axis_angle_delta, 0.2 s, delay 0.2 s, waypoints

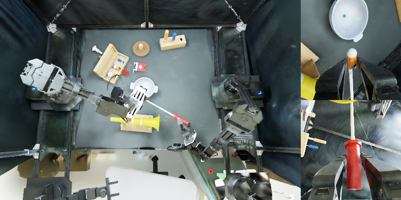R -168 -156 161, 81 55 20, -39 25 89, 21. L -65 17 165, 42 -28 -86, 74 -44 51, 15. Camera -266 -8 1058, 21 -1 -98, -1 -100 1

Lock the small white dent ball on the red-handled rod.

right position: 0.5 0.3 0.0; rotation: 0.48 0.56 -0.67 0.5; gripper: 0.0
left position: 0.1 0.0 0.0; rotation: 0.38 0.04 0.93 0.2; gripper: 0.0
